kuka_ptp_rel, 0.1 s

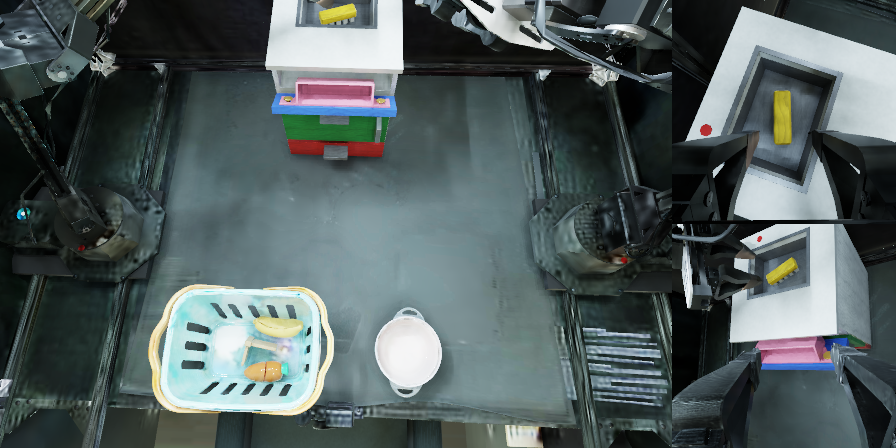R joints -1 -14 -9 -42 80 95, 145 -102 430, 67 42 -61, 4 -84 -54, 49. L joints 40 17 -37 -11 80 20, 307 44 318, 15 -47 -87, -95 -31 1, 42. Camera -244 3 777, 34 2 -94, 3 -100 -1

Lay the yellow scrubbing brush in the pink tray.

R: PTP_REL {A1 -0.04, A2 0.01, A3 0.07, A4 0.04, A5 -0.11, A6 -0.02}
R: GRIP(49.6)
L: PTP_REL {A1 0.02, A2 0.10, A3 -0.14, A4 -0.02, A5 0.05, A6 0.03}
L: GRIP(40.8)
